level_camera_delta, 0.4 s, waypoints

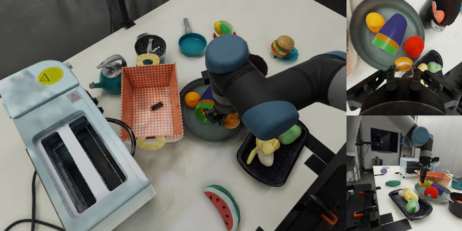R 166 577 288, 26 97 3, 95 -26 20, 46. Camera 677, 0 89 46, 100 0 0

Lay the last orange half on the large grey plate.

R502540498499500500460
